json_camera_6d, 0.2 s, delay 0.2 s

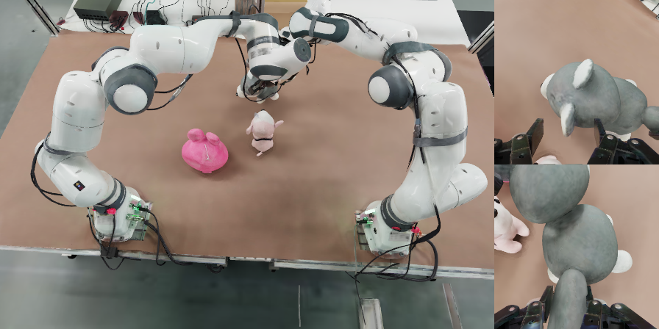R 156 -388 1186, -33 62 71, -31 -78 54, 38. L 47 -320 1074, -30 3 95, 75 -61 26, 59. Camera 1064, 1 -41 -91
{"right": {"position": [0.156, -0.388, 1.186], "rotation": [-0.894, 0.041, -0.447, -0.308, -0.781, 0.544], "gripper": 0.038}, "left": {"position": [0.047, -0.320, 1.074], "rotation": [-0.593, -0.789, -0.161, 0.747, -0.613, 0.257], "gripper": 0.059}}

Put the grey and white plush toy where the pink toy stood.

{"right": {"position": [0.155, -0.388, 1.186], "rotation": [-0.893, 0.040, -0.448, -0.307, -0.781, 0.544], "gripper": 0.000}, "left": {"position": [0.041, -0.317, 1.087], "rotation": [-0.595, -0.790, -0.149, 0.753, -0.612, 0.242], "gripper": 0.018}}
